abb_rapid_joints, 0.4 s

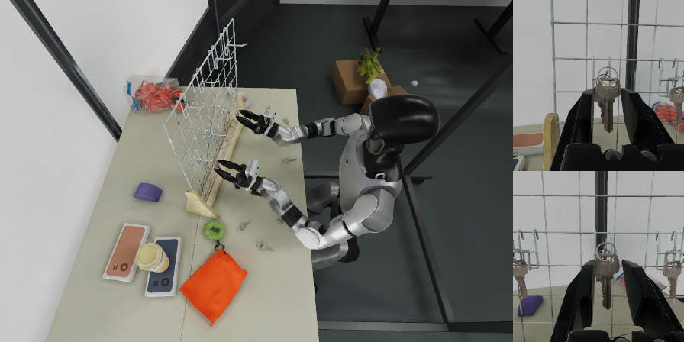R joints -27 -38 23 -8 31 -9 -42, 397 -183 241, 91 -14 39, -15 -99 0, 24. L joints -46 17 -36 12 -21 -12 34, 430 23 240, 90 -16 41, -17 -98 0, 24. Camera 276 420 885, 6 -52 -85, -99 -11 0
T_ROB_R: MoveAbsJ [-26.7,-38.2,23.2,-8.1,30.8,-9.0,-41.9], vmax, fine, tool0;
T_ROB_R: g_MoveTo 23.7;
T_ROB_L: MoveAbsJ [-46.0,17.1,-35.8,12.5,-21.0,-11.9,34.0], vmax, fine, tool0;
T_ROB_L: g_MoveTo 23.8;

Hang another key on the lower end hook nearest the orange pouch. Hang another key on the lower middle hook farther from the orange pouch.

T_ROB_R: MoveAbsJ [-28.0,-36.9,23.5,-3.7,30.3,-11.3,-40.0], vmax, fine, tool0;
T_ROB_R: g_MoveTo 18.9;
T_ROB_L: MoveAbsJ [-47.7,15.9,-35.3,18.6,-21.1,-15.6,31.5], vmax, fine, tool0;
T_ROB_L: g_MoveTo 19.3;
